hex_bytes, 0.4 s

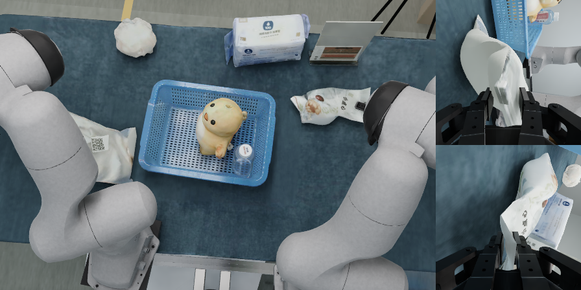R 422 1243 484, -73 45 51, -51 -86 3, 11. L -433 1154 398, 84 34 -41, 31 -94 -15, 29. Camera 1288, 0 96 29, 100 0 0

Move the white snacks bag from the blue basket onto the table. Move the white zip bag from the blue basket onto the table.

8008088028007F5805DDC806804806800800800FF1
